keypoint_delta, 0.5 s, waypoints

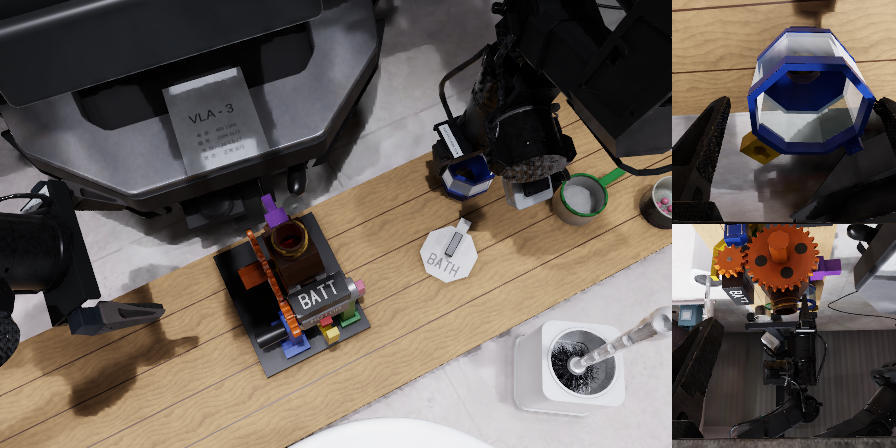R -180 534 170, 57 79 23, -40 2 92, 100. L 166 694 343, 1 100 0, -92 1 -38, 86. Camera 912, 0 94 35, 100 0 0

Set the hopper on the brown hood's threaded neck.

R500499500503500494500501503 L500518501499500499499501499
